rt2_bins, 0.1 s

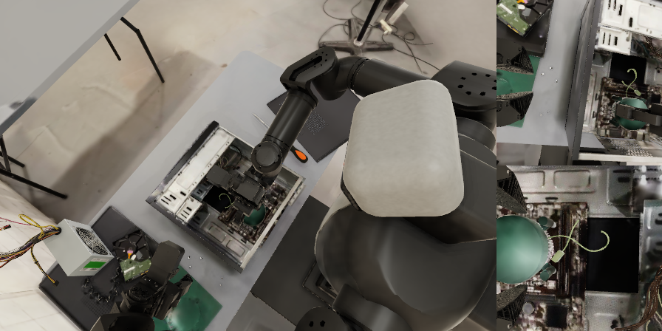R 284 50 70, 0 -1 -100, 4 -100 1, 92. L 315 316 222, 5 -30 -95, -99 -13 0, 23. Camera 179 203 985, 20 -29 -93, -82 -57 0

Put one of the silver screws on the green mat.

0 131 128 145 128 127 129 0 128 128 128 128 128 128 194
